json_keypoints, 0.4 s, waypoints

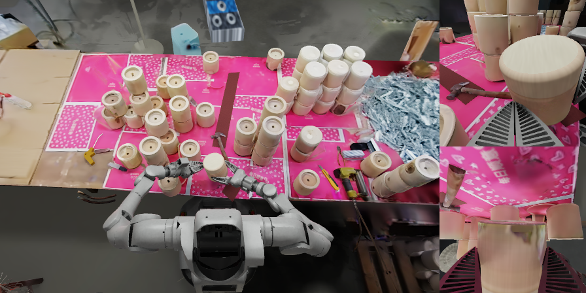R 442 -9 165, 54 78 -32, -82 57 -1, 114. L 480 77 146, 35 -80 -48, -92 -40 0, 0. Camera -133 3 1525, 47 -1 -88, -2 -100 0
{"right": {"points": [376.9, -102.1, 203.6, 497.0, -46.7, 166.2, 386.5, 29.3, 164.3]}, "left": {"points": [438.2, 173.0, 204.1, 470.9, 72.7, 146.1, 489.2, 80.7, 146.1]}}

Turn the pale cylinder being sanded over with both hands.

{"right": {"points": [382.2, -98.5, 168.8, 500.4, -42.4, 129.0, 391.6, 30.9, 125.8]}, "left": {"points": [444.3, 159.6, 189.6, 475.4, 63.8, 123.5, 493.8, 71.9, 123.6]}}
